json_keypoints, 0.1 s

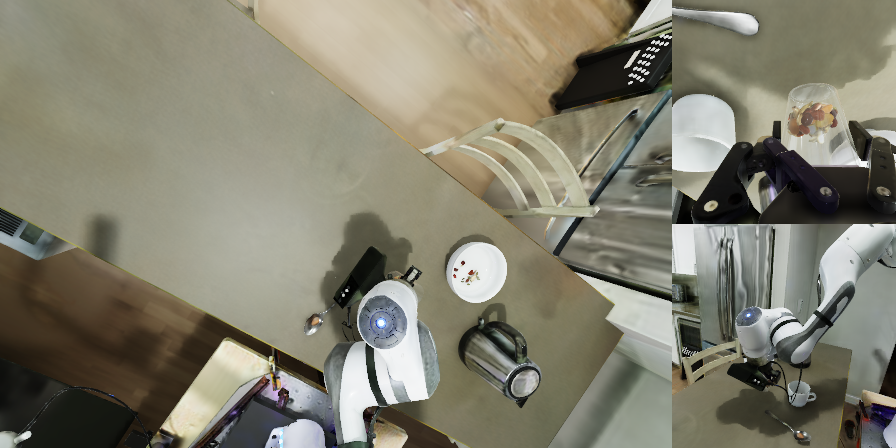R 529 70 85, 10 -47 -88, 99 1 11, 69. Camera 576 465 771, -1 -24 -97, 57 -80 19
{"arm": {"points": [516.9, 126.9, 190.3, 484.7, 69.9, 80.4, 573.1, 70.5, 90.1]}}

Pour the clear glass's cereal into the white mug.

{"arm": {"points": [496.2, 116.1, 216.5, 476.8, 79.9, 101.1, 524.1, 70.2, 106.5]}}
